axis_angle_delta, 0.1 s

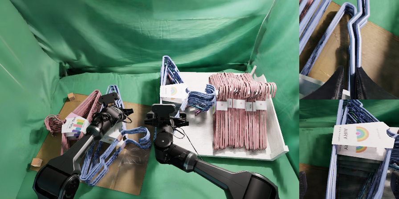R 384 -1 226, 87 -5 -49, -4 -100 3, 99. L 420 217 142, 53 12 -84, 29 -96 5, 14. Camera 2 3 910, 54 8 -84, 3 -100 -8

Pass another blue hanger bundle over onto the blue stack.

right position: 0.5 -0.3 -0.3; rotation: 0.94 0.33 -0.01 1.5; gripper: 9.9
left position: -0.4 0.0 -1.9; rotation: 0.67 0.68 -0.32 3.0; gripper: 0.0
